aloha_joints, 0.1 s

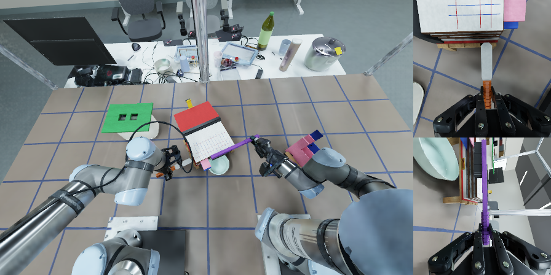R joints 55 -86 138 -19 23 61, 464 -239 153, 80 55 -24, 22 10 97, 20. L joints -100 -83 -134 -53 89 57, 333 181 110, 0 0 -100, -91 -41 0, 21. Camera 181 -34 810, 42 3 -91, -2 -100 -5
[-1.740, -1.450, -2.337, -0.923, 1.560, 0.993, 0.24, 0.951, -1.497, 2.415, -0.324, 0.404, 1.058, 0.23]

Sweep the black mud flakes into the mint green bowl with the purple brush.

[-1.749, -1.459, -2.329, -0.923, 1.560, 0.984, 0.00, 0.951, -1.497, 2.415, -0.325, 0.404, 1.058, 0.00]
